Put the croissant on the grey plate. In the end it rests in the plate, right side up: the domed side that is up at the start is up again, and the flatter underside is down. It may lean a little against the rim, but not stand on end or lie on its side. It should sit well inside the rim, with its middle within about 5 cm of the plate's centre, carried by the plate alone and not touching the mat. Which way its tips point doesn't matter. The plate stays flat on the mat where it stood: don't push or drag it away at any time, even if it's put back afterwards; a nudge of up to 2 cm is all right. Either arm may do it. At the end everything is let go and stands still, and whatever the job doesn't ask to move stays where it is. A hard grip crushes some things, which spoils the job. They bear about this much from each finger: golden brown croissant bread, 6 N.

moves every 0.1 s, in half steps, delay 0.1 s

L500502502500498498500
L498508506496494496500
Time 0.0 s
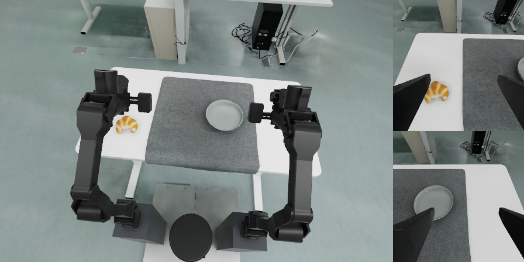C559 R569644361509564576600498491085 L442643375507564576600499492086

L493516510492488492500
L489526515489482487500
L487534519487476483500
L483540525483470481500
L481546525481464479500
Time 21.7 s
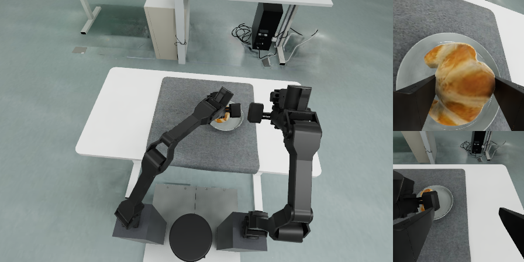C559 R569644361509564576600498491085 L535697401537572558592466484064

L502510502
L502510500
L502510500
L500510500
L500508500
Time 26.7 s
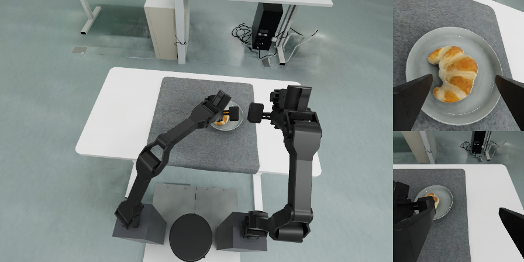C559 R569644361509564576600498491085 L532695395537573558593466483082

L491480488
L496488492
L498496498
hold
hold
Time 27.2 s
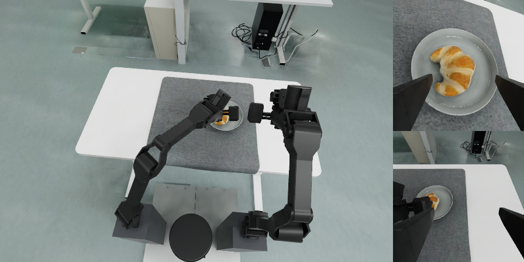C559 R569644361509564576600498491085 L531693394537573558593466483082

hold
hold
hold
hold
hold
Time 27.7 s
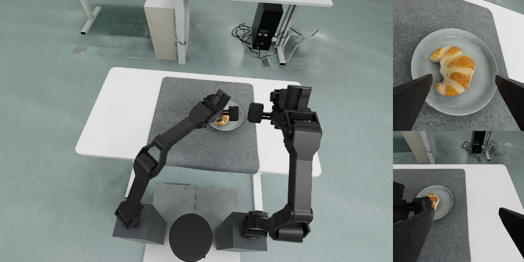C559 R569644361509564576600498491085 L531693394537573558593466483082

hold
hold
hold
hold
hold
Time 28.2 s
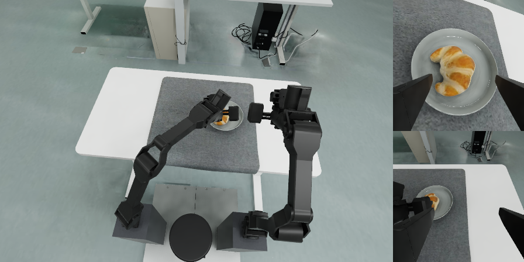C559 R569644361509564576600498491085 L531693394537573558593466483082

done
